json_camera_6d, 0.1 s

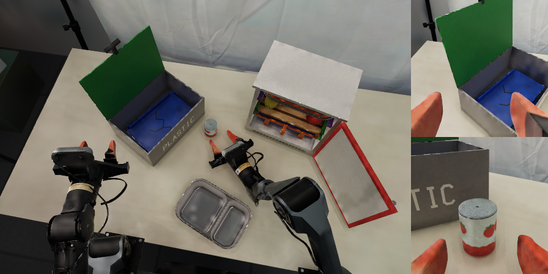R 53 7 1013, -50 -70 52, 86 -45 22, 63. L -260 24 716, -3 -67 74, 100 -1 2, 59. Camera 970, 0 -43 -90
{"right": {"position": [0.053, 0.007, 1.013], "rotation": [-0.080, -0.555, -0.828, 0.864, -0.452, 0.219], "gripper": 0.063}, "left": {"position": [-0.260, 0.024, 0.716], "rotation": [0.007, -0.740, -0.673, 1.000, -0.012, 0.023], "gripper": 0.059}}

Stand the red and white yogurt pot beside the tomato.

{"right": {"position": [0.034, -0.014, 1.029], "rotation": [-0.083, -0.558, -0.826, 0.864, -0.453, 0.219], "gripper": 0.063}, "left": {"position": [-0.260, 0.024, 0.716], "rotation": [0.006, -0.740, -0.673, 1.000, -0.013, 0.023], "gripper": 0.059}}
